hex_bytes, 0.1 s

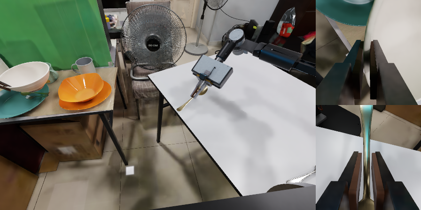R 159 449 470, -56 65 -52, -68 0 73, 8. L -537 353 407, 13 91 40, 27 -42 86, 4. Base. Head -7 48. Camera 522, 0 74 67, 100 0 0

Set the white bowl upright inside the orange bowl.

82485D7EE765800880FFF6D08BA857800800800FFF800800800800800
